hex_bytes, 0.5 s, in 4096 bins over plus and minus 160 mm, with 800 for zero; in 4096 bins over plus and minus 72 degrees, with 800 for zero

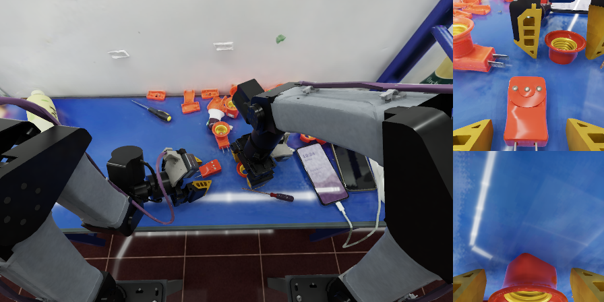R 54 533 225, -19 98 -9, 43 0 -90, 60. L -55 534 217, 84 35 41, 45 -1 -90, 51. Camera 546, 1 89 46, 100 -1 0

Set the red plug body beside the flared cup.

7EA8454FC7E785E78C5BAA097DE6318257627EC71C
